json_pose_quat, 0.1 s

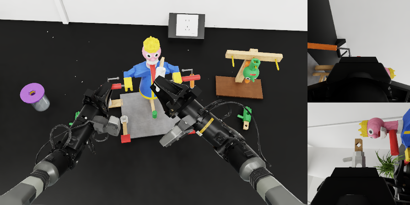R 477 -30 300, 61 72 33, 17 29 -94, 26. L 544 110 181, 90 -43 1, -1 0 100, 13. Camera 135 -4 824, 49 -2 -87, -3 -100 1
{"right": {"position": [0.477, -0.030, 0.300], "rotation": [0.773, -0.540, 0.214, -0.257], "gripper": 0.026}, "left": {"position": [0.544, 0.110, 0.181], "rotation": [0.602, 0.595, 0.373, 0.379], "gripper": 0.013}}

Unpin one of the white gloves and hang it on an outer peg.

{"right": {"position": [0.485, -0.043, 0.309], "rotation": [0.774, -0.522, 0.258, -0.249], "gripper": 0.000}, "left": {"position": [0.545, 0.104, 0.179], "rotation": [0.601, 0.599, 0.373, 0.375], "gripper": 0.000}}
